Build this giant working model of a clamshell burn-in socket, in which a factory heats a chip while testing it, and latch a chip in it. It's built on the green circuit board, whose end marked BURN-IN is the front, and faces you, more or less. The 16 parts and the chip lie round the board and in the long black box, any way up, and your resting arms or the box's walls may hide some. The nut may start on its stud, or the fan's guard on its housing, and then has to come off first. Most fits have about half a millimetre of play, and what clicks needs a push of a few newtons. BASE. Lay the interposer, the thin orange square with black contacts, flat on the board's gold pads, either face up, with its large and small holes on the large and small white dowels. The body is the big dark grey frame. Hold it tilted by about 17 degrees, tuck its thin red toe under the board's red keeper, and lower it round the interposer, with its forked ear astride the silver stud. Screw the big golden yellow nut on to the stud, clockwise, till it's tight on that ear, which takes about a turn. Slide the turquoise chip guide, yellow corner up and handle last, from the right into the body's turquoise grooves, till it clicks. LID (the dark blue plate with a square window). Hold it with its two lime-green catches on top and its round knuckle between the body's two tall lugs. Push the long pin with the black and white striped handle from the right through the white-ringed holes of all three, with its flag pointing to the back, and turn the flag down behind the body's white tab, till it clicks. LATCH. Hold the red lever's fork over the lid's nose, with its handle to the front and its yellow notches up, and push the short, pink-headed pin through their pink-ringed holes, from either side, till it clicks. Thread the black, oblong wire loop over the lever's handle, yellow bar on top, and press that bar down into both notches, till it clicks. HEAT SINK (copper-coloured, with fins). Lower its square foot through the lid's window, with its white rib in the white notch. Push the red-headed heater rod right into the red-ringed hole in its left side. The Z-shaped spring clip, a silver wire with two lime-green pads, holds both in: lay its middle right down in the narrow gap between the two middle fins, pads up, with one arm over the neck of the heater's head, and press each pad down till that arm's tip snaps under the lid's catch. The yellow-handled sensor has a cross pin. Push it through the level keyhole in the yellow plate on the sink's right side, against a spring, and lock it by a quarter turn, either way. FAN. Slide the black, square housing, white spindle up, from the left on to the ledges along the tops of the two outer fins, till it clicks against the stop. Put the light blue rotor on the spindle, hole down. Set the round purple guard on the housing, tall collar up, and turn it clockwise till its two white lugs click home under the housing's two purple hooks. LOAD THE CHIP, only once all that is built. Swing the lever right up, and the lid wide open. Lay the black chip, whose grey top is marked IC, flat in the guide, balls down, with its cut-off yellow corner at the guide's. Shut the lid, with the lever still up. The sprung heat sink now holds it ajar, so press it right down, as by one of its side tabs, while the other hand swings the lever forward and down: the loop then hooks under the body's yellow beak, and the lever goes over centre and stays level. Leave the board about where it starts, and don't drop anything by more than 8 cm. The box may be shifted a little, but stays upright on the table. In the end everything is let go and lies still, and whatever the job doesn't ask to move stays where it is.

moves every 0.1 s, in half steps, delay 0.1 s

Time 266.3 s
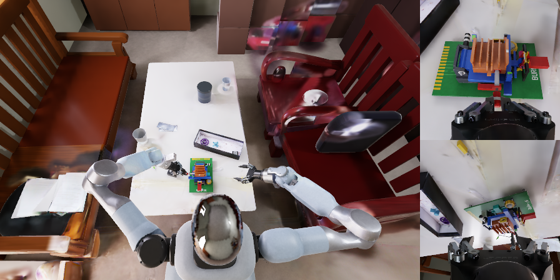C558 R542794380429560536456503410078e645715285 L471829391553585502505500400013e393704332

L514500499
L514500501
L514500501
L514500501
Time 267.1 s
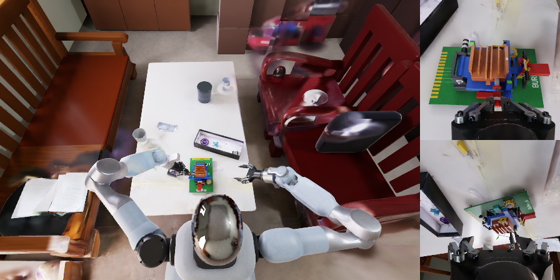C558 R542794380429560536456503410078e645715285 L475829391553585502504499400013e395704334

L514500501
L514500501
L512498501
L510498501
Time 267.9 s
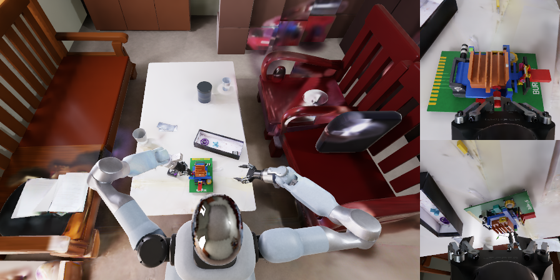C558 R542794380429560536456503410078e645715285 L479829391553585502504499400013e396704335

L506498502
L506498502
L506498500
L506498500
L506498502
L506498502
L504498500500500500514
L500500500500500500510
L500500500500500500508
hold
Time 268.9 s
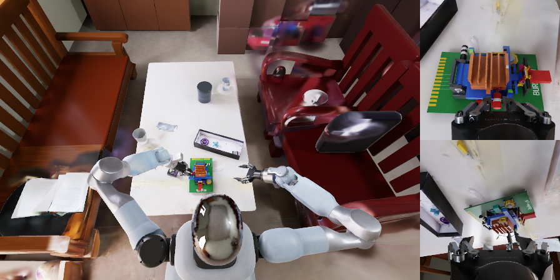C558 R542794380429560536456503410078e645715285 L480829391553585502504499400021e396704335

L492492499
L486484499
L468456500
L454438497
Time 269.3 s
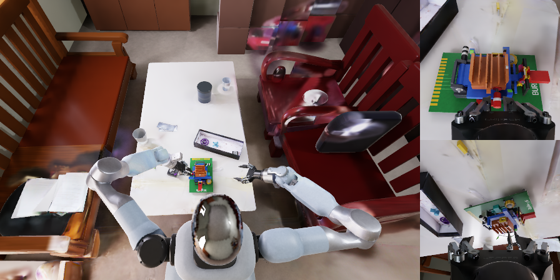C558 R542794380429560536456503410078e645715285 L478826391553585501504499400022e395703334

L468456502
L490486501
L496502494
L496502496
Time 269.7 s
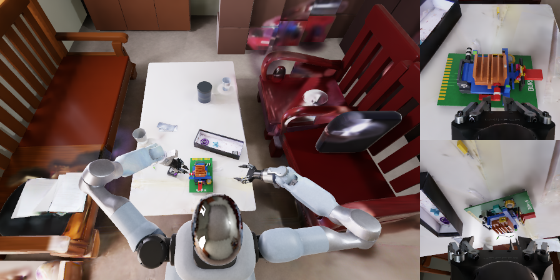C558 R542794380429560536456503410078e645715285 L474819391553585502505500400022e392699330

L496502496
L496502498
hold
hold
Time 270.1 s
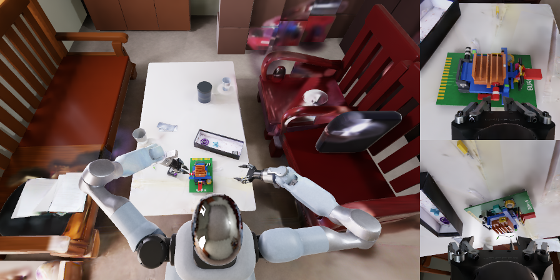C558 R542794380429560536456503410078e645715285 L473819391553585502505499400022e392699330

hold
L479504512505510510500
L462508527512522523500
L457506541514524527500
L455506539514524525500
L451508538514524525500
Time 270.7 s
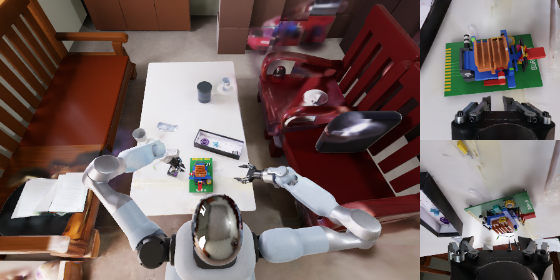C558 R542794380429560536456503410078e645715285 L466821395539592501489506401022e397695334

L451508536514524527500
L455506537514524527500
L455506537514524525500
L455506537514524525500
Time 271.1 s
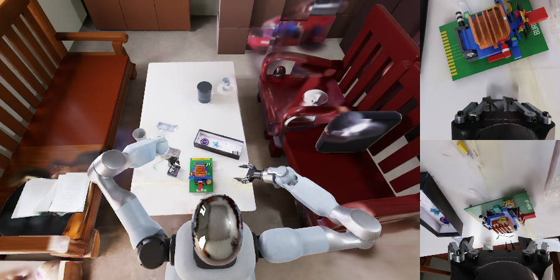C558 R542794380429560536456503410078e645715285 L455824402521598505469512406022e403691337

L453508535514522527500
L455508535514524527500
L455508535512524527500
L455506535512524525500e521498512
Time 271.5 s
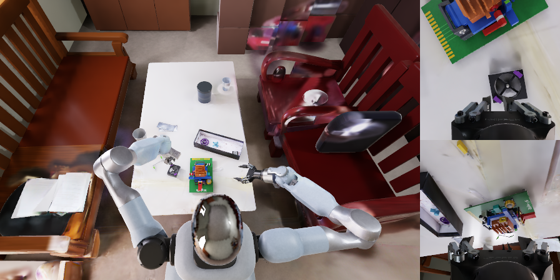C558 R542794380429560536456503410078e645715285 L445826409503599513451513414022e409689341

L455506537514524525500e517500511
L453510533514522525500
L456514529512524527500
L460514523510522525500
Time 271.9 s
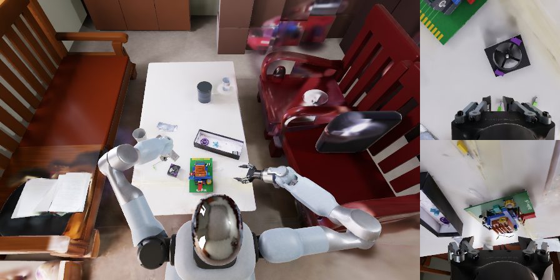C558 R542794380429560536456503410078e645715285 L434827418486595526432510427022e414688343

L468512520508518521500
L473510514507514517500
L488508505501508508500
L490508503502508506500
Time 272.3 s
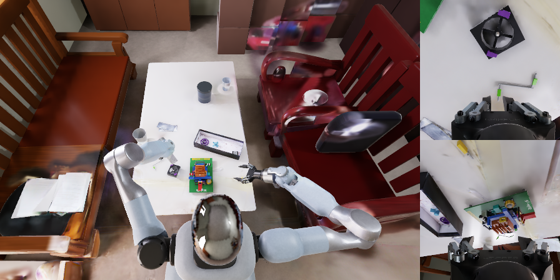C558 R542794380429560536456503410078e645715285 L428828422478592533424505435022e418688345

L487506509503508508500
L485508507503506508500
L492508505504506506500
L492506505502506506500
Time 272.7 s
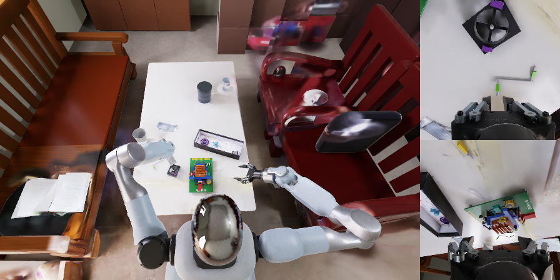C558 R542794380429560536456503410078e645715285 L425828424475590536421503439022e419688346

L494508504502506506500
L492506505502506504500
L492506503502506504500
L496504502
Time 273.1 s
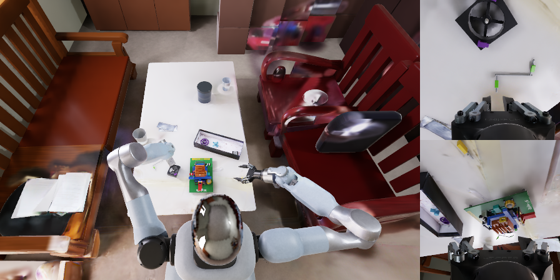C558 R542794380429560536456503410078e645715285 L423829425473588539418500442022e420688347

L500506498
L502506496
L502504496
L502504498
L502504498
L502504498
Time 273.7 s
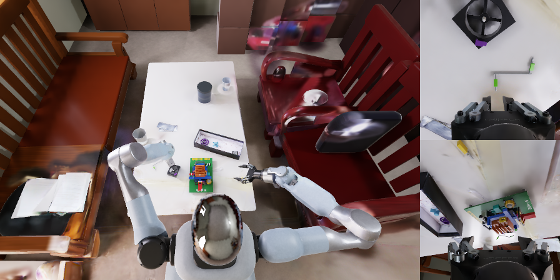C558 R542794380429560536456503410078e645715285 L423829425472588540418500443022e420689347

hold
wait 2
L496524504498500498500
L493544508498500494500
L491546507
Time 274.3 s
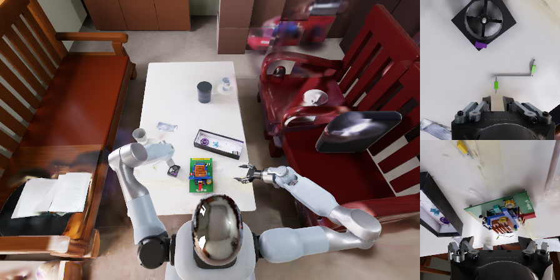C558 R542794380429560536456503410078e645715285 L423832426474588539418501443022e420691347

L491536509500500496500
L495528510
L493522508
L496518506500500498500
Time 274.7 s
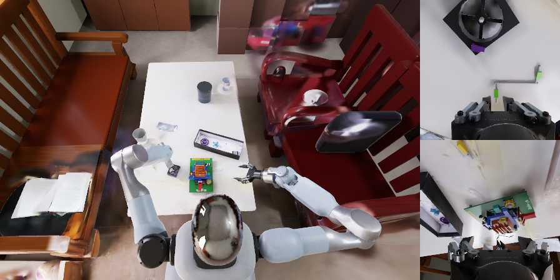C558 R542794380429560536456503410078e645715285 L421840427476589539417502444022e420697349

L500510506
L498508506
L497508508
L498510506
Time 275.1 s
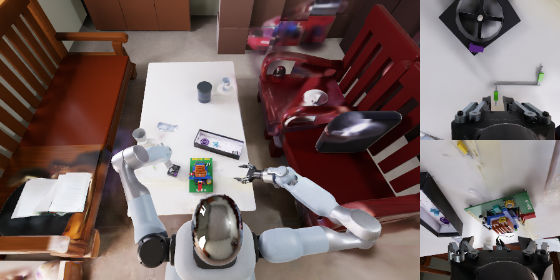C558 R542794380429560536456503410078e645715285 L421842428476589539417503444022e420699350

L499510508
L502510506
L502504504500500500478
L502500504500500500478
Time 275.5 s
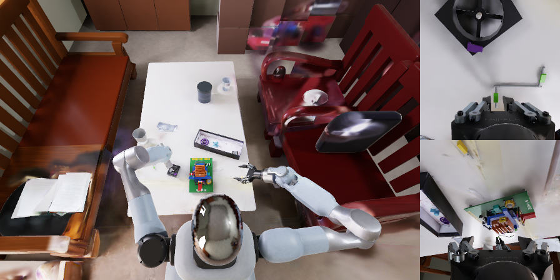C558 R542794380429560536456503410078e645715285 L420844429476589539417503444018e420701350

L502498504500500500487
L502498502500500500494
L502500500500500498494
L500500502500500498494
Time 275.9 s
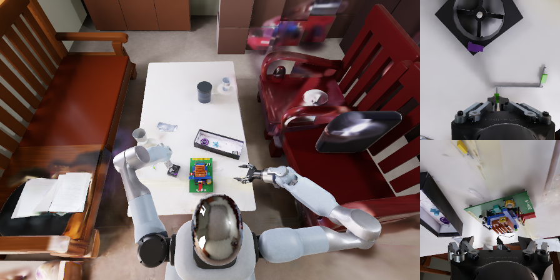C558 R542794380429560536456503410078e645715285 L420844429476589539417503444007e420701350

L498498500
L500498502
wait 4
L502464500
L504430498
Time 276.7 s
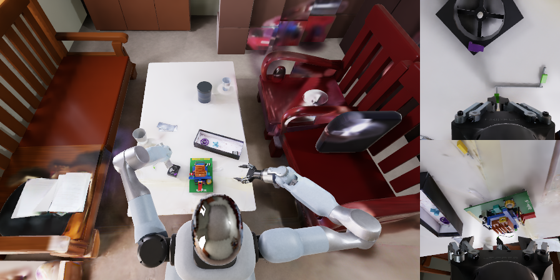C558 R542794380429560536456503410078e645715285 L421842428477589539417503444007e420699350

L529432494498506500494
L550456480496512500494
L560470474496514500494
L564474475496512500494
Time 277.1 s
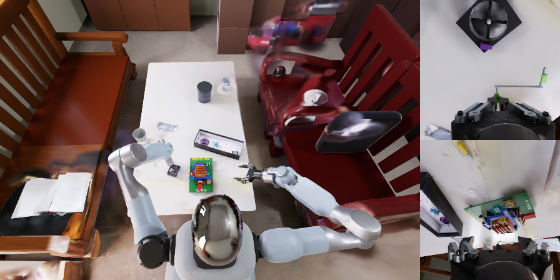C558 R542794380429560536456503410078e645715285 L427832427479590539415503448007e420691347

L568478475494514500494
L572482473494514500494
L547488484496510500494e500492498
L550488482496510500494e498494498
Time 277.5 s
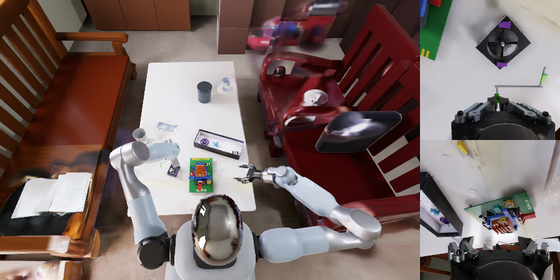C558 R542794380429560536456503410078e645715285 L439828422483591537410501456007e423686347

L556486476496510500494
L572484473496516500494
L549488484496510500494
L548488482496510500494
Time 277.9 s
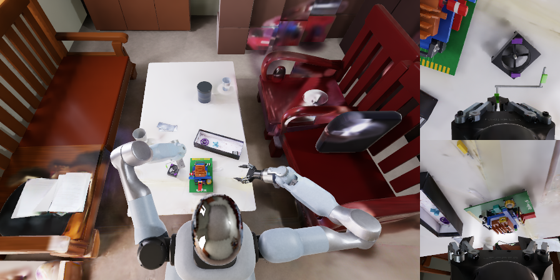C558 R542794380429560536456503410078e645715285 L450825418486592536407500463007e425684347

L558484478496512500494e500494498
L572480473494516500494e500496498
L550488482496510498494
L548490482496510498494
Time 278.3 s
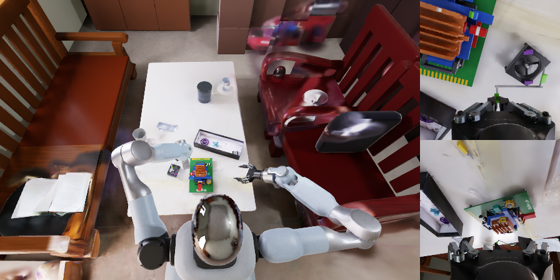C558 R542794380429560536456503410078e645715285 L461822414489593534405500470007e426682347

L558486476496512500494
L572480473496514500494
L548488482496510500494e498506502
L545488483496510500494e492512503
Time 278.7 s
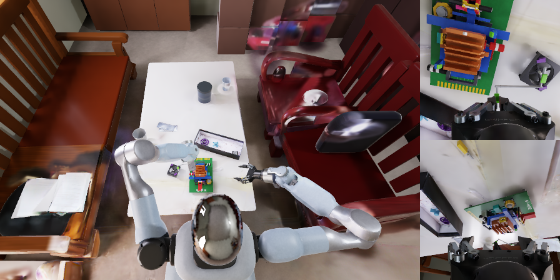C558 R542794380429560536456503410078e645715285 L473818410492594533402499479007e430681347

L558488474494510498494
L572484471496514498494
L548490482498510500494
L546488481496510500494e500514506
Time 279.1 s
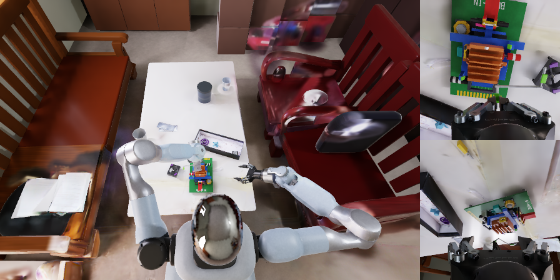C558 R542794380429560536456503410078e645715285 L483816406495595531401500485007e430682348

L550486480496510500494e497518508
L556488480496510498494
L544494481496510500494
L531496486496506500494
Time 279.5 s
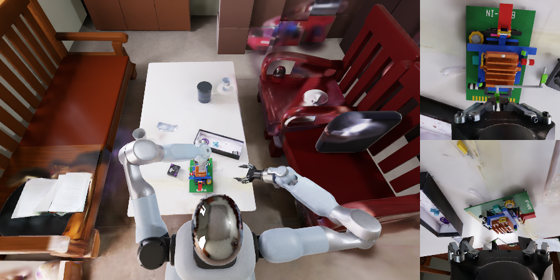C558 R542794380429560536456503410078e645715285 L493814402498596528400500493007e431684349

L521506492498504500494e493528510
L514514495e487538511
L515522491
L512516495498502500494
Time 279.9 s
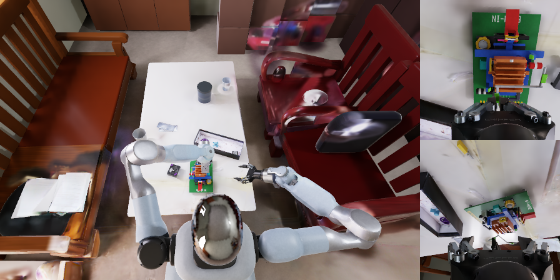C558 R542794380429560536456503410078e645715285 L496815401498596528400500495007e431687350

L508512497
L508512497e489528507
L508512497e487532507
L509514493498502498494
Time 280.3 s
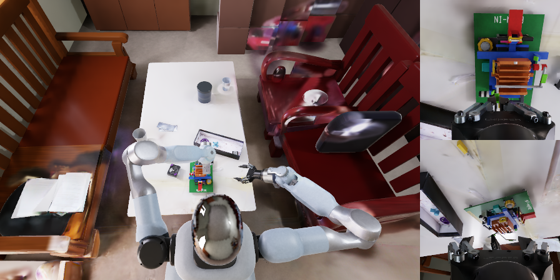C558 R542794380429560536456503410078e645715285 L498817401498596528400499497007e431690351

L506508496
L502506498
Le496512502
Le496510502
